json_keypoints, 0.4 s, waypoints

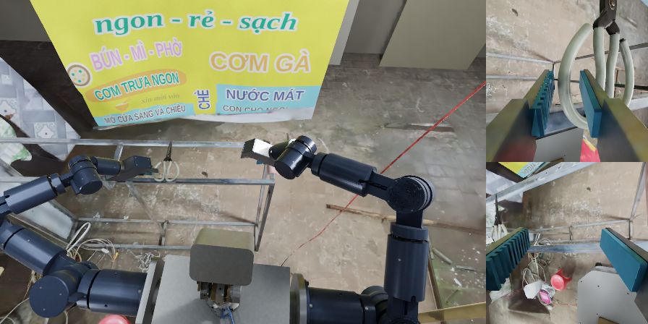R 484 -34 1143, 34 47 -82, 1 -87 -49, 60. L 465 353 1014, 40 -46 -79, 12 -83 54, 22. Camera -82 -36 2047, 52 3 -85, 9 -100 2
{"right": {"points": [442.9, -89.9, 1240.8, 483.2, 0.8, 1162.4, 483.8, -68.7, 1123.0]}, "left": {"points": [417.0, 407.4, 1109.1, 468.0, 335.3, 1025.3, 462.9, 369.9, 1002.7]}}

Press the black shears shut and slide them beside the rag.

{"right": {"points": [443.1, -89.9, 1241.0, 483.3, 1.0, 1162.7, 484.0, -68.8, 1123.1]}, "left": {"points": [411.3, 413.8, 1118.9, 462.7, 338.3, 1037.1, 456.6, 379.6, 1010.3]}}
